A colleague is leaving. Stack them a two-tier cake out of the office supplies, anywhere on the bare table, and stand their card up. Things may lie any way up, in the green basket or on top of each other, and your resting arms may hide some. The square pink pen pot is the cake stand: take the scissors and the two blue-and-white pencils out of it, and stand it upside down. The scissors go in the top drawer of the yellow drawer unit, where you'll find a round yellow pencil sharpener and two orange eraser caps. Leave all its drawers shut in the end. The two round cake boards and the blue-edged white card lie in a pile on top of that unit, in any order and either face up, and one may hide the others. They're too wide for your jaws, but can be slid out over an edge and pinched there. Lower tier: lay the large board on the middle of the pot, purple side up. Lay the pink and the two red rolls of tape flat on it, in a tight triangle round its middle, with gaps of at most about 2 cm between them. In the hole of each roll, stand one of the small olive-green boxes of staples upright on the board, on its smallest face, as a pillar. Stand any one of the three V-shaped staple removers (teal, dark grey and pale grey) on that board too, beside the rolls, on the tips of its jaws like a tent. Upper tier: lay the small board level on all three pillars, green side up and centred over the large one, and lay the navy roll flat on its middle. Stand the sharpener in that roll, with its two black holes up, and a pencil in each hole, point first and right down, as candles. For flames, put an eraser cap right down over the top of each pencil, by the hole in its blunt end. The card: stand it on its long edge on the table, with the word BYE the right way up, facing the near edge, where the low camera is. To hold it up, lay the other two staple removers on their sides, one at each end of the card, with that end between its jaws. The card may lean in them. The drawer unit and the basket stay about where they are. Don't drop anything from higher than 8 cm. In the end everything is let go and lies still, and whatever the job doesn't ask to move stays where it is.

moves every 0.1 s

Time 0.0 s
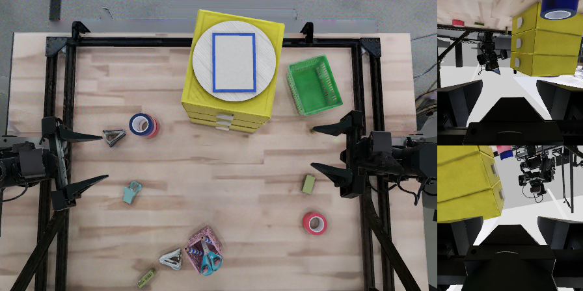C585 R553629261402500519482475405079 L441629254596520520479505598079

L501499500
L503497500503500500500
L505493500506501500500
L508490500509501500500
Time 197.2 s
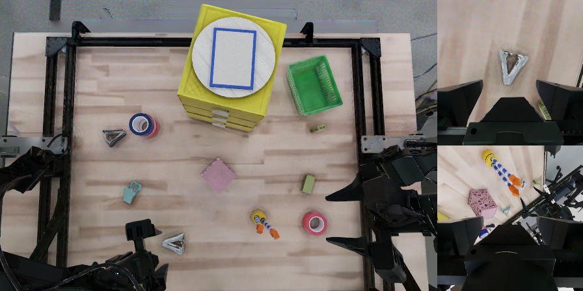C585 R553616225426564481474446420078 L466663195530595500531490405078

L500500500483453501500
L500500500484453501500
L500500499484453501500
L501500500483453501500
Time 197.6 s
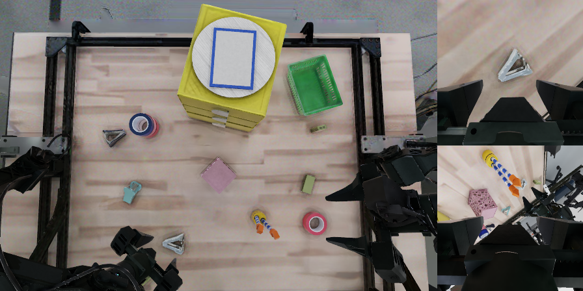C585 R553616225426564481474446420078 L466662195530595500581474448078

L500500500487463501500
L500500500490472501500
L500499500495487500500
L500500500498496500500
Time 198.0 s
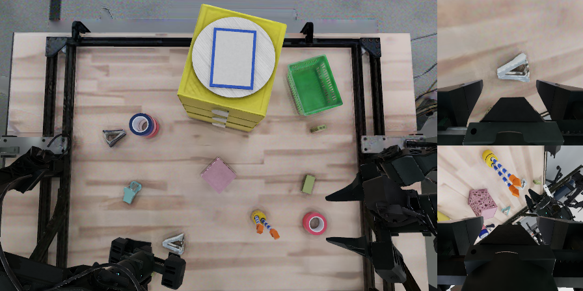C585 R553616225426564481474446420078 L466663195531595500593470481078

hold
hold
hold
hold
L501499504500497500500
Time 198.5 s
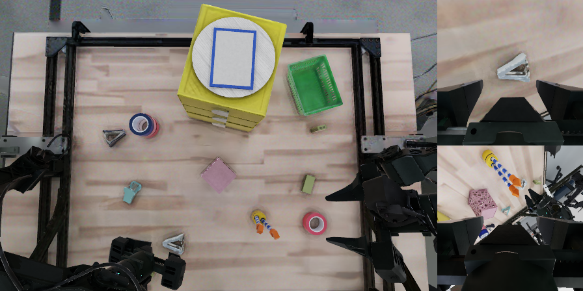C585 R553616225426564481474446420078 L466663195531595500593470480078

L503496516498491501500
L505492533496482501500
L504489549494474502500
L500488561492467502500
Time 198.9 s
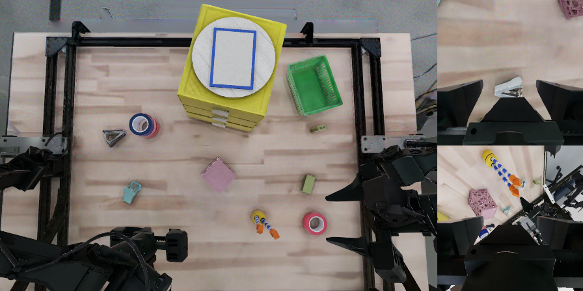C585 R553616225426564481474446420078 L468659210529596502595471509078

L495487570491460501500
L487488576490455501500
L478489577489452501500
L469491574488449501500
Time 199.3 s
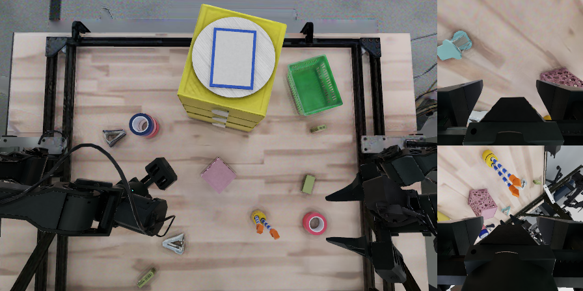C585 R553616225426564481474446420078 L461654239525597506570477567078

L463494568489448500500
L457497560489448499500
L454500551489450499500
L454503541490453499500
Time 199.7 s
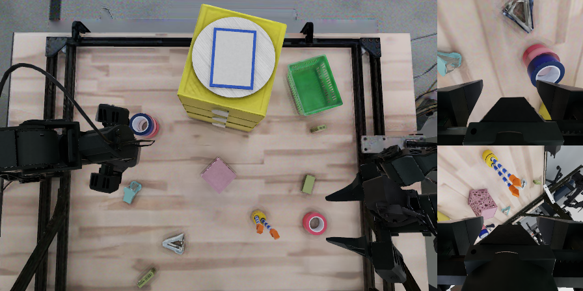C585 R553616225426564481474446420078 L444652262521597509507489599078

L457504530491457498500
L462505522493462497500
L468505515494469498500
L477504510495477499500
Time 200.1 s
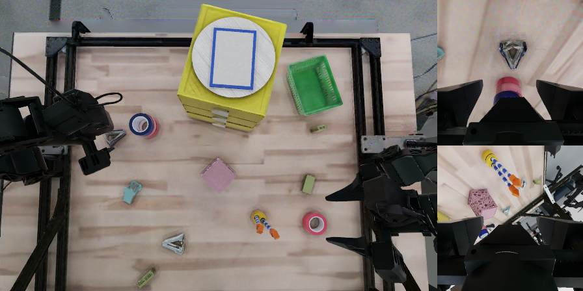C585 R553616225426564481474446420078 L430654270519598511458498591078

L486503505497486499500
L495501502499495500500
hold
hold
